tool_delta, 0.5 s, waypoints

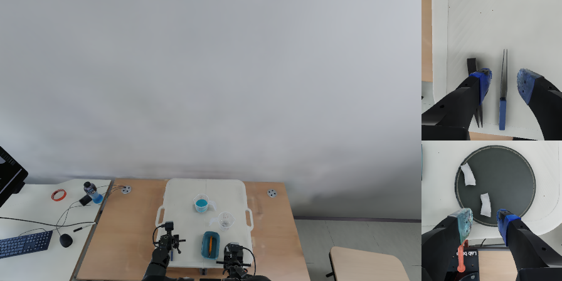R 151 1195 310, 5 83 55, 100 -1 -8, 24. L -178 1200 389, -4 94 35, 100 0 9, 27. Camera 1238, 2 72 70, 100 -3 0

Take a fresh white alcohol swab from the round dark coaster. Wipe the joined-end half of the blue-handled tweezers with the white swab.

R483499515502498499501 L492502516501499499501
